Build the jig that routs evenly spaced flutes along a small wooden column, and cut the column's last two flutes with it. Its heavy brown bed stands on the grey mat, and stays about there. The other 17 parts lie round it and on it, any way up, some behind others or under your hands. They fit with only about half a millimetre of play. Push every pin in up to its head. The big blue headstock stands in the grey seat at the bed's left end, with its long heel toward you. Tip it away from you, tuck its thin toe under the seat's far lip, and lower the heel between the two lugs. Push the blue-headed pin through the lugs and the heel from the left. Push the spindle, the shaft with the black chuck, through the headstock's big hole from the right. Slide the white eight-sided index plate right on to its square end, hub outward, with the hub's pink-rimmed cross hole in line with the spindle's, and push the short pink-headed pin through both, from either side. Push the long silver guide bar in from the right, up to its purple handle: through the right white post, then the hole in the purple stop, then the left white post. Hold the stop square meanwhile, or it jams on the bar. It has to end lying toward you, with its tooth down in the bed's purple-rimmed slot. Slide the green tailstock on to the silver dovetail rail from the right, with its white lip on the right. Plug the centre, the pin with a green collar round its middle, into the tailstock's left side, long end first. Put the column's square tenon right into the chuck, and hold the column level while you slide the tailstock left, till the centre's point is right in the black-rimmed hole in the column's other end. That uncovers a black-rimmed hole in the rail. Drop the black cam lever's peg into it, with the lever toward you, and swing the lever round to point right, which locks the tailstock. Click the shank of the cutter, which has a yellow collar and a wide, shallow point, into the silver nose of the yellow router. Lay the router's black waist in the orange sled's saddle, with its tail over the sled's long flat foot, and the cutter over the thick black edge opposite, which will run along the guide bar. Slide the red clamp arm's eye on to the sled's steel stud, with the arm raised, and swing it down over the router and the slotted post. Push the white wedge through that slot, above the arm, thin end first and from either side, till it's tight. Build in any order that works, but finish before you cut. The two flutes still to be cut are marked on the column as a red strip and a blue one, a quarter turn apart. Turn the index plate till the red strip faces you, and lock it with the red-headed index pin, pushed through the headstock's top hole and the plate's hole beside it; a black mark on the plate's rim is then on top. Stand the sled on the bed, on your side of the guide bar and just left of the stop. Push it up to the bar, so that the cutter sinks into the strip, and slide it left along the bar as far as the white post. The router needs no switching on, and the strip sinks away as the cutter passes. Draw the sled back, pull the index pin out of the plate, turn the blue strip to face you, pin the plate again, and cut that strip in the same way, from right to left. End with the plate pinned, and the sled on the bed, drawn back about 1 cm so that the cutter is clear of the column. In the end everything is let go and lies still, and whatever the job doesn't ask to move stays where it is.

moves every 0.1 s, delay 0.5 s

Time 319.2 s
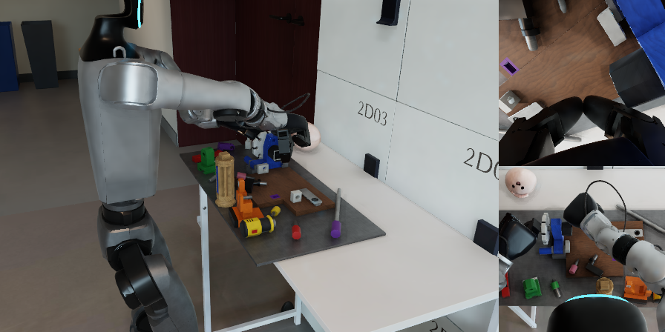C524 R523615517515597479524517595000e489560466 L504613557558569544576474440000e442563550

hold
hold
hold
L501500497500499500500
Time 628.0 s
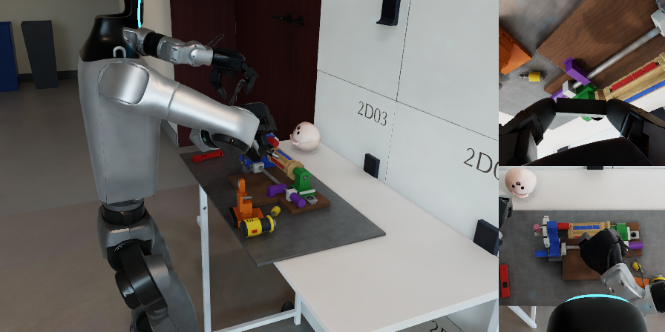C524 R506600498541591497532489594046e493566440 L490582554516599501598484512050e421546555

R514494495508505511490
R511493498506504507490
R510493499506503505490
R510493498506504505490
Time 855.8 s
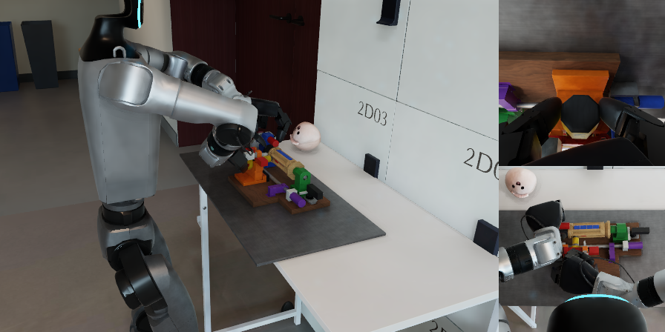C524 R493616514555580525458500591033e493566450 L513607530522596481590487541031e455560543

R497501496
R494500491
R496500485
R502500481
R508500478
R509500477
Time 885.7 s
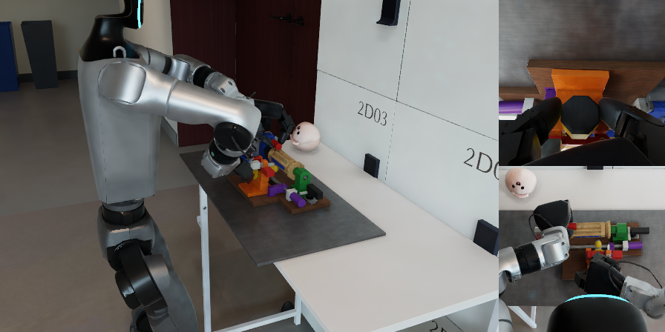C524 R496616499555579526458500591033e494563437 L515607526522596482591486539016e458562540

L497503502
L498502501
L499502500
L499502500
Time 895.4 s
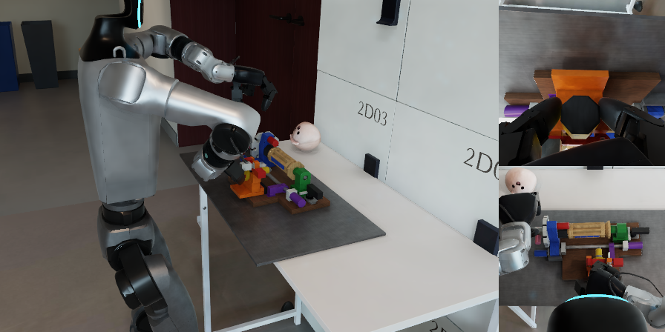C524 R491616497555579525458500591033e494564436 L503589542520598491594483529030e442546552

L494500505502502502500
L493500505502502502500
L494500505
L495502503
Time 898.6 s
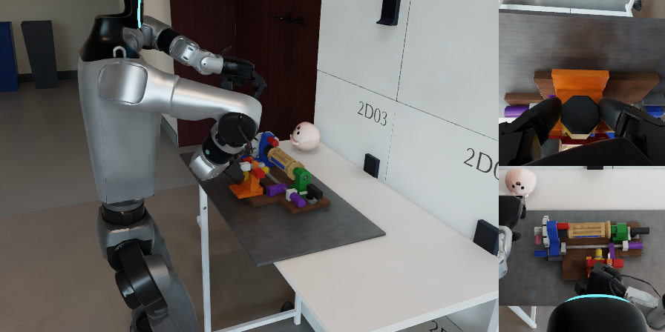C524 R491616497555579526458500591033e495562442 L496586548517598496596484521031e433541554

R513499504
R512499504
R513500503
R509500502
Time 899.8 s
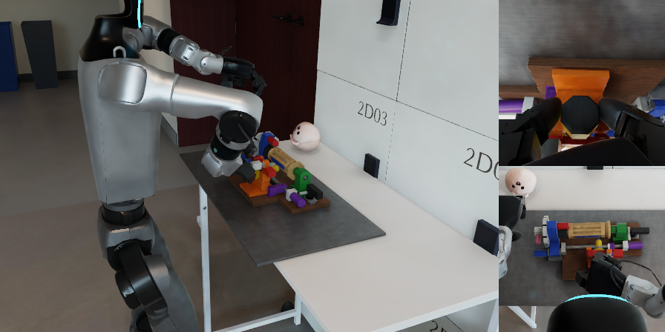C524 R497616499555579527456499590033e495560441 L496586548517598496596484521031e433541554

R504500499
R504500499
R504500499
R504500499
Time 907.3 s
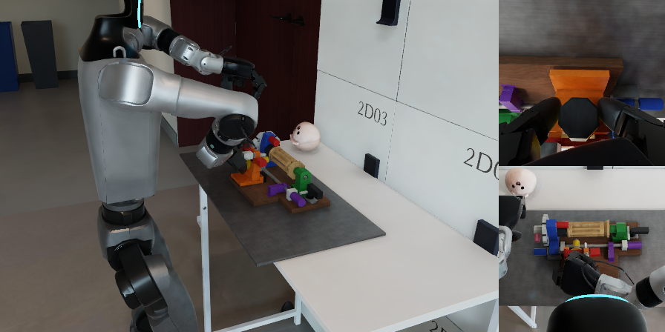C524 R492616513556579526457500590033e493564453 L496586548517598496596484521031e433541554

R499503498500500500536
R500501499500500500530
R500501500500500500520
R500501500500500500514
R500501500500500500510
R499501500500500500508
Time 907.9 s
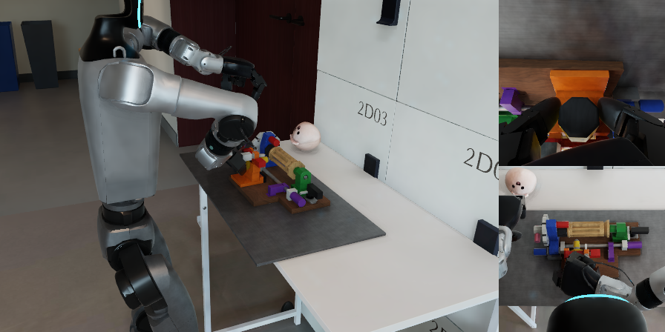C524 R492617513556579526458500591039e493564453 L496586548517598496596484521031e433541554

R499500500500500500507
R499500500500500500506
R500500500499500500505
R493492497499500500505
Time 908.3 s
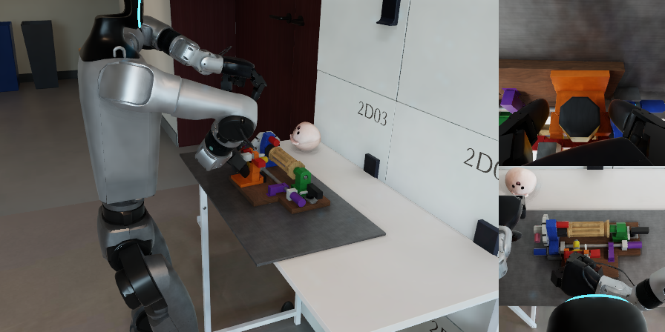C524 R492617513556578526458500591057e493565453 L496586548517598496596484521031e433541554

R487484494500500500505
R484474492501499500505
R485469491500500501505
R492466489500502502505
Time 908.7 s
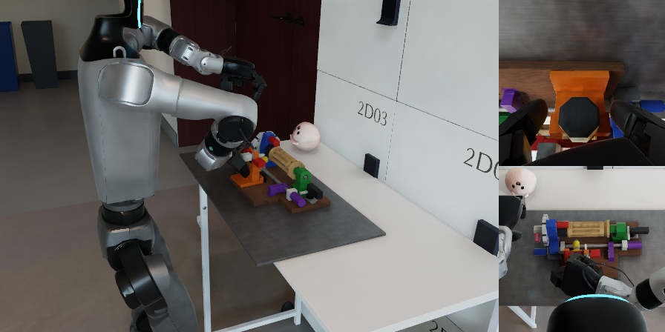C524 R492617513556578526458500591059e493564453 L496586548517598496596484521031e433541554

R496465487500505504505
R506473483500511507500
R511480482500516510500
R517485481499519512500
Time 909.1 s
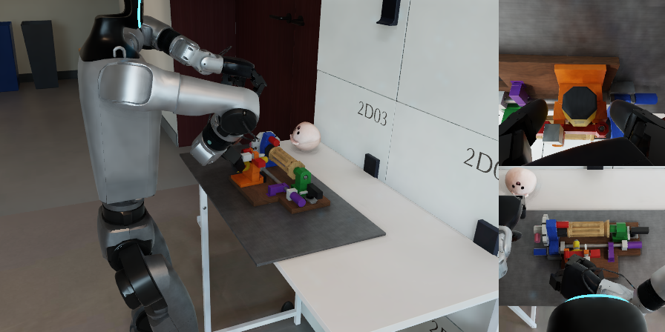C524 R489611511557578526458500591059e494561453 L496586548517598496596484521031e433541554

R518486482499520512500
R518486482499520512500
R517486482499519512500
R519486481500520512500
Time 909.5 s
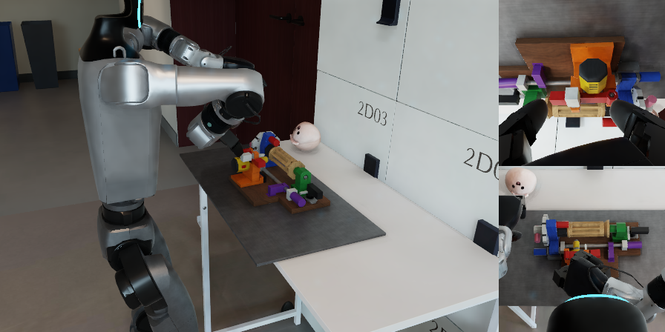C524 R489600506555581521466499594059e496552449 L496586548517598496596484521031e433541554

R518486482500519512500
R517486483500519512500
R517486482499519513500
R518485482500519512500
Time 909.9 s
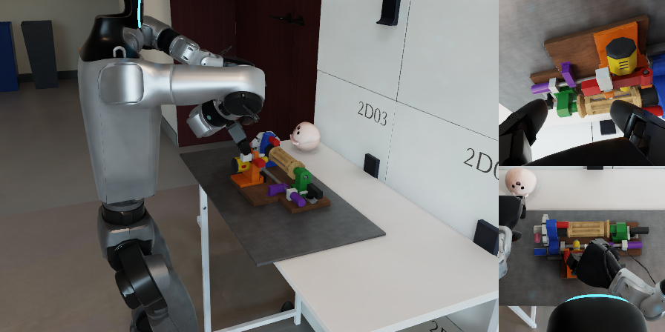C524 R497596499548588507490497599059e496549441 L496586548517598496596484521031e433541554

R519485482500520512500
R519485483500520511500
R520484483500520511500
R521484482500520511500
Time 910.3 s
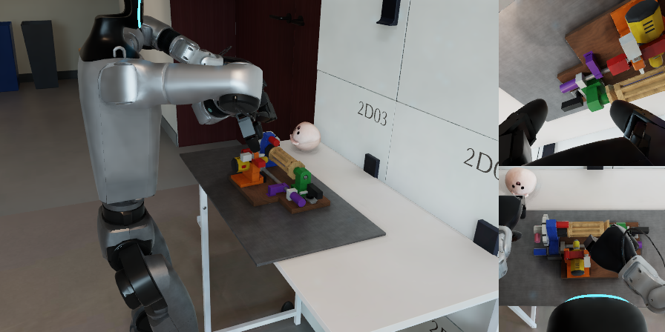C524 R504591492536593496515499599059e495546433 L496586548517598496596484521031e433541554

R521484482500520512500
R521484482500520512500
R521483482501521511500
R515488488501514507500
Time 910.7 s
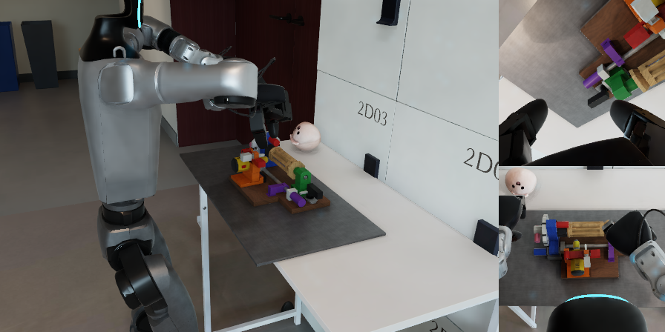C524 R510587485521597488538504593059e493543428 L496586548517598496596484521031e433541554

R514489490501513506500
R513489490501512506500
R514487489501513506500
R510490493501509504500
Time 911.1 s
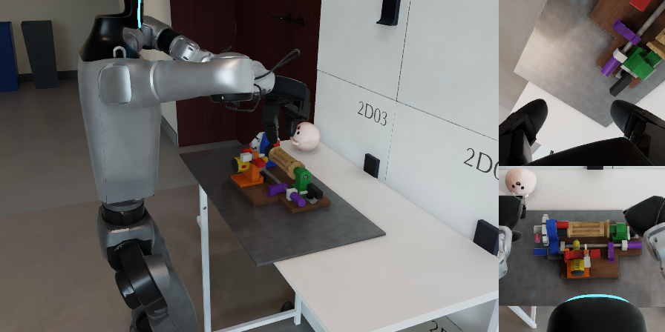C524 R517583477504598483558512581059e491540425 L496586548517598496596484521031e433541554

R509491494501507504500
R508492495502507503500
R508492495502507503500
R507492496502507503500
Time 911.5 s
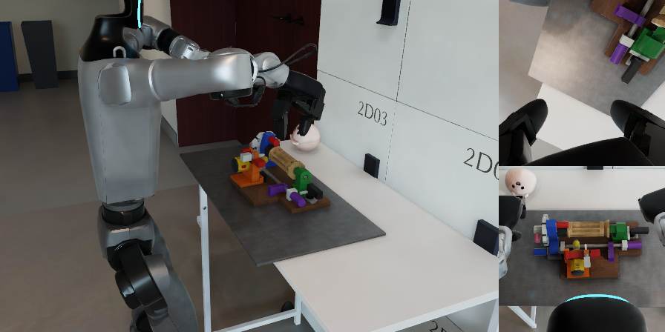C524 R522580473493598482568518571059e491538424 L496586548517598496596484521031e433541554

R508491496502506503500
R507491496501506503500
R506492497501505502500
R504494499502504501500
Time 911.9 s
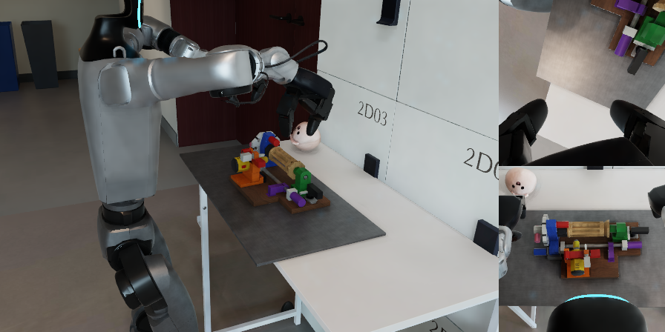C524 R525579470486597482574522564059e491537424 L496586548517598496596484521031e433541554

R503496500
R502496501
R501496501
R501496501
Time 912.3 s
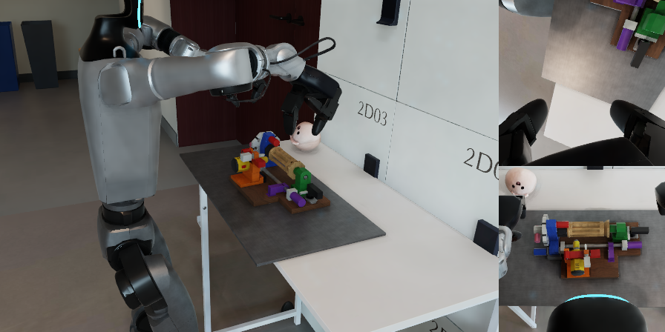C524 R527577468482597483577525559059e491537425 L496586548517598496596484521031e433541554

R501496501
R501496501
R501497501
hold
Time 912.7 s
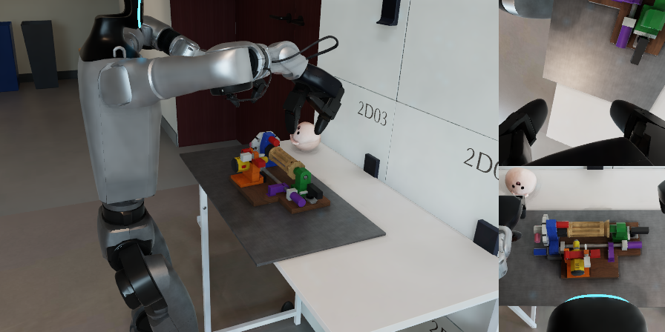C524 R527577468481597484578525557059e491537425 L496586548517598496596484521031e433541554

hold
hold
hold
hold
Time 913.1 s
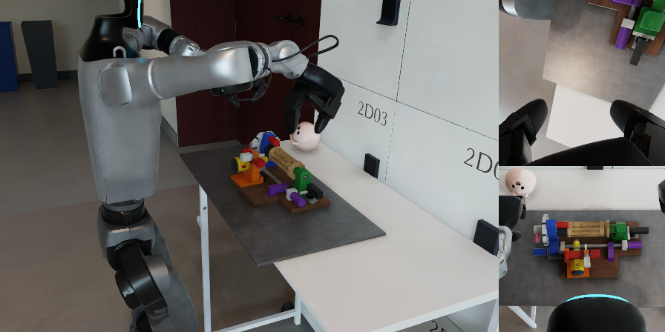C524 R527577468481597485578525557059e490537425 L496586548517598496596484521031e433541554

hold
hold
hold
hold
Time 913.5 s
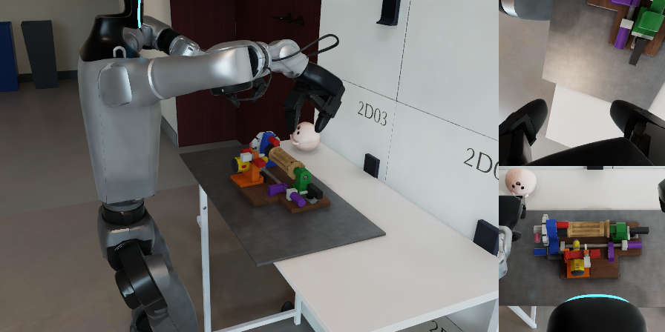C524 R528576468481597485578524557059e490537425 L496586548517598496596484521031e433541554

hold
hold
hold
hold
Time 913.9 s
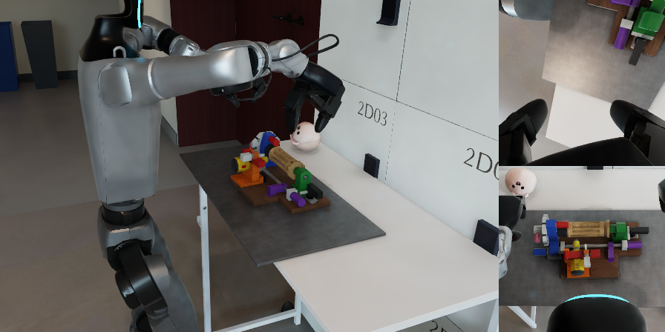C524 R528576468481597485578524557059e490537425 L496586548517598496596484521031e433541554

hold
hold
hold
hold
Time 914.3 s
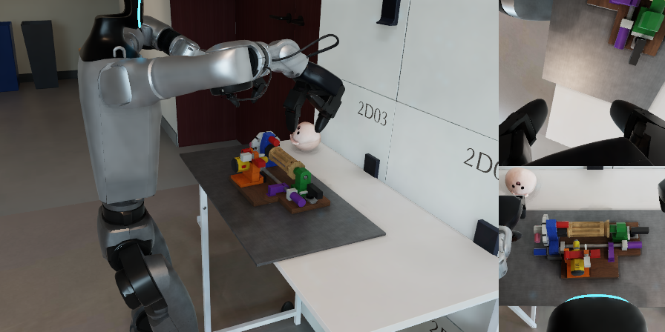C524 R528576468481597485578524557059e490537425 L496586548517598496596484521031e433541554

done
